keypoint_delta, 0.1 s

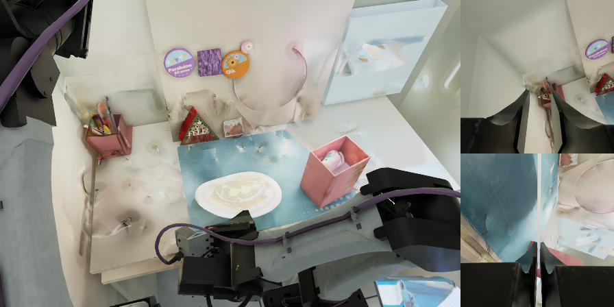R 24 616 309, -12 43 89, -1 -90 44, 2. L -227 218 417, -7 16 98, 91 41 0, 26. Camera 702, -1 79 62, 100 1 0

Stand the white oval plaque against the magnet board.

R491466551512507496507516493 L500500500504502500496498500
